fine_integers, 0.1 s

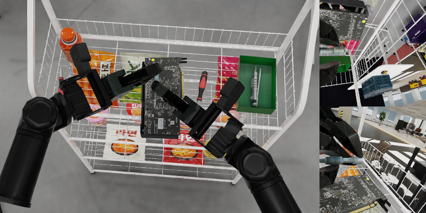R 557 54 115, 64 67 -38, 0 -50 -87, 15. L 601 58 120, 57 -72 -40, 0 -49 87, 28. Camera 138 14 1090, 35 3 -94, 8 -100 0
55730,5407,11533,-19941,4109,-7218,1474,60122,5784,12037,20075,3736,6265,2837

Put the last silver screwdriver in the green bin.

56004,4067,11291,-20483,4024,-7426,0,58682,7883,12827,20076,3766,6291,3184
